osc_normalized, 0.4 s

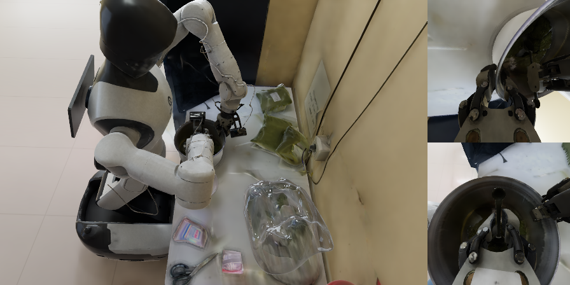R 241 74 118, -2 78 -62, 100 4 2, 14. L 328 88 109, -18 -19 -97, -87 -43 24, 7. Camera 311 -726 1147, -1 59 -81, 100 3 1

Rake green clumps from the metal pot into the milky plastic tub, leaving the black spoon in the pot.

[-0.064, -0.066, -0.089, -0.024, 0.003, -0.011, 1.00, 0.000, 0.000, 0.000, 0.000, 0.000, 0.000, 1.00]
